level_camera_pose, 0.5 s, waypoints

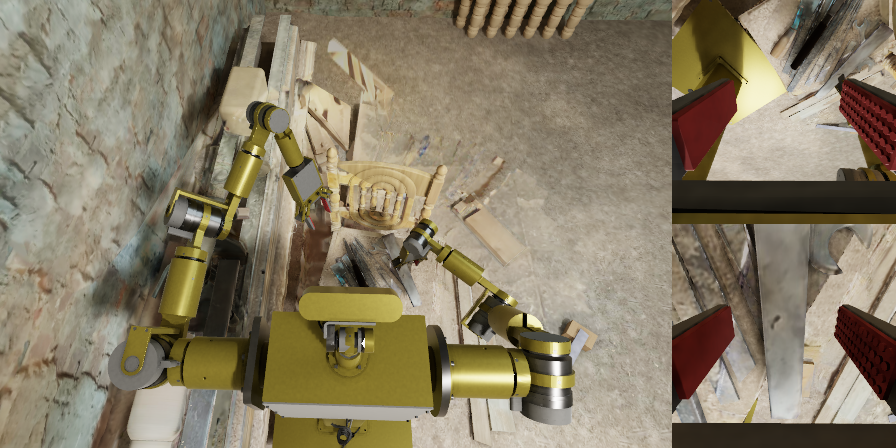R 273 1365 634, -3 100 9, 96 0 27, 68. L -55 976 612, 26 94 -22, 63 0 78, 70. Camera 1445, 0 86 52, 100 1 0
R568841409497600509596500527068 L486744403526594478563500578070

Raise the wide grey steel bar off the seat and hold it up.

R568855409498600508596500527070 L486744403526594478563500578072
